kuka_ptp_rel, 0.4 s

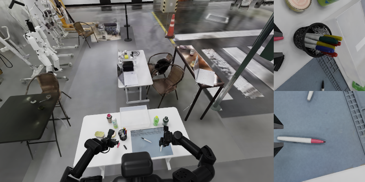R joints -46 -58 65 -93 -140 42 -63, 401 -255 85, 5 10 -99, -20 -97 -11, 25. L joints -14 46 -20 -116 61 66 7, 443 192 129, 46 -41 -79, -53 -84 13, 29. Camera -85 -9 1349, 70 -2 -71, -4 -100 -2

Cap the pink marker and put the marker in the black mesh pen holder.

R: PTP_REL {A1 0.17, A2 4.30, A3 1.66, A4 3.15, A5 -0.51, A6 -4.69, A7 -6.51}
R: GRIP(25.8)
L: PTP_REL {A1 -8.00, A2 -16.82, A3 1.49, A4 18.64, A5 6.49, A6 21.09, A7 22.94}
L: GRIP(29.3)
